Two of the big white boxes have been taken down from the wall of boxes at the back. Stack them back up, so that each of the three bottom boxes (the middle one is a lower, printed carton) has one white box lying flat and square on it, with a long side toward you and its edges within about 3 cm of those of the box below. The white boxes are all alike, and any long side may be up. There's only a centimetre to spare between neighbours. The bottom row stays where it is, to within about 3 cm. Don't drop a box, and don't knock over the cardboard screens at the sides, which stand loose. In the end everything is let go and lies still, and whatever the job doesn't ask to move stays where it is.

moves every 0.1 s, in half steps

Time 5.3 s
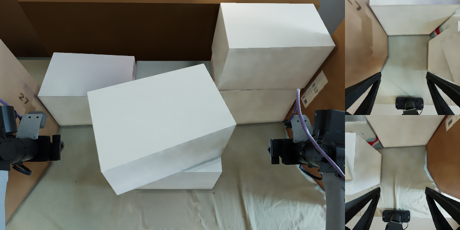C558 R587663321499589545600499503090 L409661320498588547600501503090

R494498504508494501500 L511498493502502502500
R487498507514488501500 L523494484506504504500
R477494510526478504500 L540490471509508509500
R469486514536470505500 L549480460515510511500
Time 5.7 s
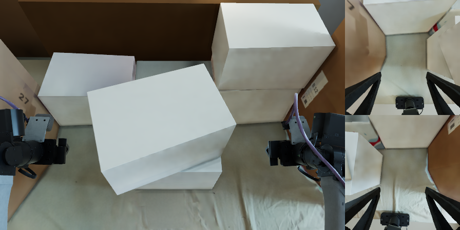C558 R585664321496587550600499509090 L414662318499588548600503497090

R461480517542466505500 L550474456519510514500
R460478523546464508500 L548476456519510514500
R458478527548462508500 L541482459517508515500
R458478527548460508500 L539486461515506513500
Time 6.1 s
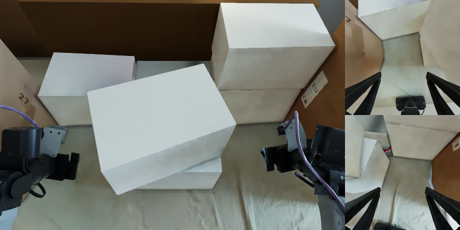C558 R580664322485576563597499524090 L425659310499583556599510486090

R456474527550460506500 L535486463515506513500
R456470525550460506500 L529486462517504513500
R456468525552460506500 L525486460517504511500
R454466522552458506500 L521488460517504511500
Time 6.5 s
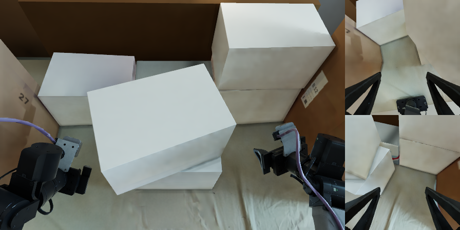C558 R575664325472562573592496539090 L434657304501578563596518477090

R454466520552458504500 L515488463517504511500
R455464516552458504500 L511492465517504511500
R457462513554458504500 L507494466517504509500
R457460511554458504500 L507492468517504509500
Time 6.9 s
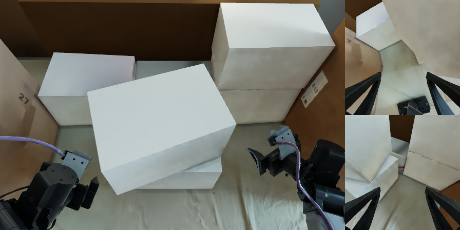C558 R570663327457545578584489553090 L440656298505572569592524468090

R455460506554458502500 L504492472519504510500
R456458504554458502500 L504492476519504510500
R458458501554458500500 L502496480519504510500
R460458497554458500500 L501496482521504510500
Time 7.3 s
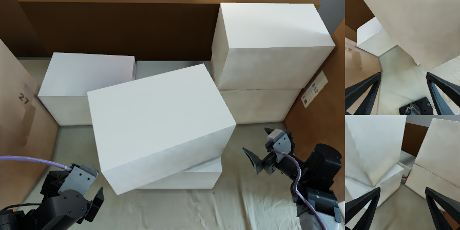C558 R565662328442527577575478563090 L445655293512566574587529460090

R458460493552458498500 L501496484523506508500
R459464489552458498500 L503494486523506508500
R459466487550456498500 L503492492525504508500
R457468485548456496500 L506490494527504510500
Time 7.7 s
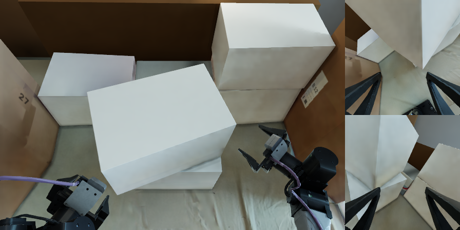C558 R560659328429511570562463569090 L450656289518560578581536454090

R455468480546456496500 L510492497529502510500
R456468476544456496500 L514490499529502512500
R450472472543454493500 L518488501533500513500
R450476472543454491500 L520484504535498513500
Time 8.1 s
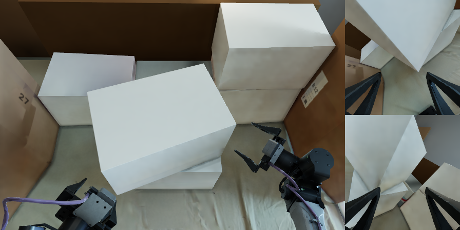C558 R555657327417499556548447570090 L456656286521551583576545453090

R448478470541456491500 L522480506539496513500
R450480470539458491500 L523478508539494511500
R462482473529470492500 L511478511533494509500
R466484477527474494500 L507476513532492507500
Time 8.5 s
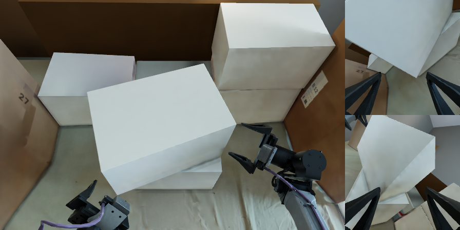C558 R548655325408494538532433567090 L462655286519541589573556459090

R470486479523478494500 L507476513530492504500
R471492486516480495500 L509474513528494504500
R475492488514482497500 L509478511526494506500
R481490490510486497500 L505480508522496506500
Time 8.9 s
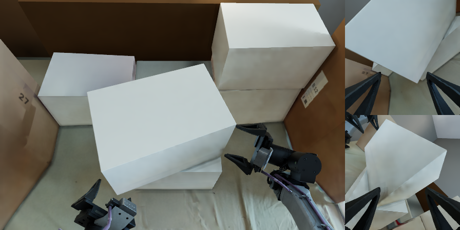C558 R544655323404494529524426563090 L465654287516533593573560466090

R482490495510488499500 L505480508522496506500
R480484494510488499500 L505480510522496506500
R478486496510488499500 L507482511524494506500
R484488497506490498500 L505484508520494506500
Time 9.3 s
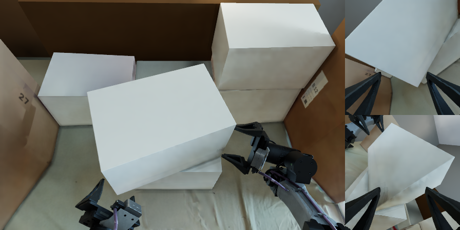C558 R542654322403493523520422559090 L468653287514527595572563471090

R490490497502494500500 L502486506516496505500
R496492502 L494484506512498505500
R496494504 L488482505512498505500
R496496504494498502500 L488484505510498505500
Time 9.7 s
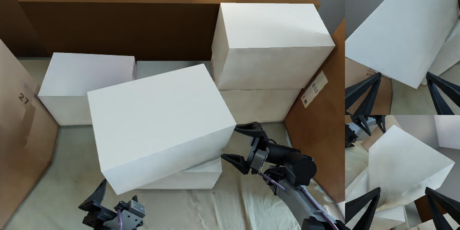C558 R541653321403493522519420557090 L469653287514525596572564473090

R496496504494498502500 L488484505510498505500
R498498504494498502500 L492486505508500505500
R500498504494500502500 L494490504506500502500
L496494502
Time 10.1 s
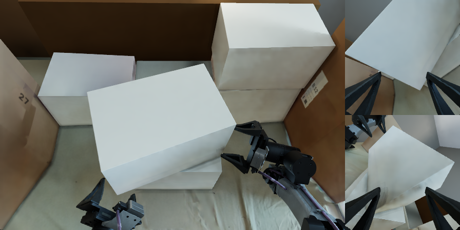C558 R541653322403493521518421558090 L468652288513522597571566476090

L496496502
hold
hold
hold
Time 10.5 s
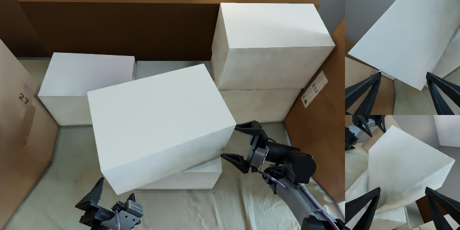C558 R541653322403493521519422560090 L467651288513521597571566476090

hold
hold
hold
hold
